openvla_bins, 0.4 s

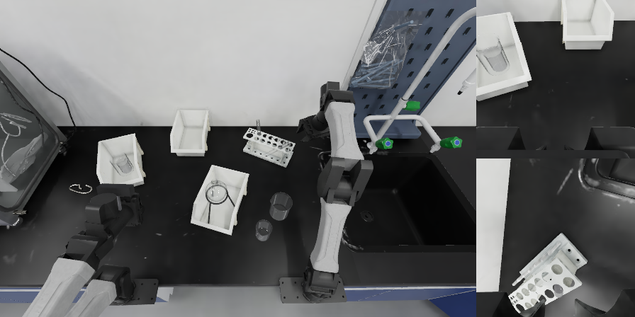R 243 -87 871, -4 28 96, 28 92 -26, 36. L -335 175 760, 4 -32 95, 100 3 -3, 21. Camera 812, 0 -62 -78

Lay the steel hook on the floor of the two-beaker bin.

125 131 133 127 128 128 124 83 126 140 131 113 109 75
